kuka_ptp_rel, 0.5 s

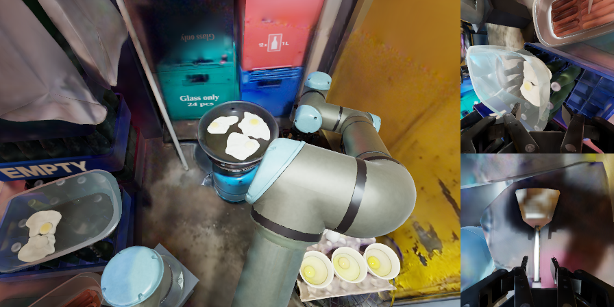R joints 108 -37 67 -114 -92 165, 671 149 184, -9 -6 -99, 56 -83 0, 39. L joints 210 -73 103 -98 -122 62, -230 611 355, 62 -1 -79, -72 40 -57, 69. Camera 71 3 1005, 42 34 -84, 63 -78 0

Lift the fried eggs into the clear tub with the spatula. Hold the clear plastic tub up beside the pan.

R: PTP_REL {A1 0.28, A2 1.88, A3 0.32, A4 -2.20, A5 0.03, A6 0.28}
R: GRIP(39.0)
L: PTP_REL {A1 -1.42, A2 0.31, A3 3.69, A4 -5.18, A5 -0.65, A6 -2.06}
L: GRIP(69.6)
